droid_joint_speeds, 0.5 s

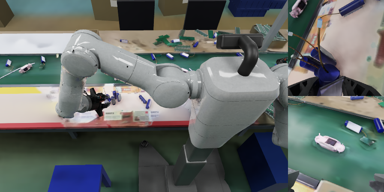R joints -110 -67 139 -113 -2 37 69, 365 -416 148, 77 28 -57, 36 -93 2, 79. L joints 98 29 -12 -94 -9 -59 31, 193 479 105, 59 -47 -65, -81 -34 -48, 21. Camera -407 294 886, 63 -1 -78, -1 -100 0

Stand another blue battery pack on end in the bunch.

[0.00, 0.00, 0.00, 0.00, 0.00, 0.00, 0.00, 0.00, -1.10, -0.17, 0.70, 0.15, -1.38, 0.01, -1.56, 1.00]
